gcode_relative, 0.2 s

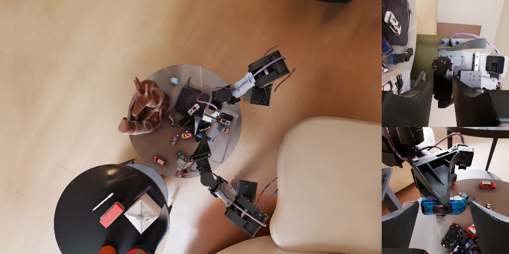R 254 11 159, 22 97 6, 97 -21 -6, 83. L 258 24 152, 45 -89 -7, 7 -4 100, 28. Camera 300 26 1290, 2 -4 -100, -99 -16 -1

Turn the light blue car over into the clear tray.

T1 G91 G1 X0.6 Y-0.4 Z-0.1 A0.0 B0.0 C0.0 S82.1
T2 G91 G1 X0.0 Y0.0 Z0.0 A0.0 B0.0 C0.0 S0.0
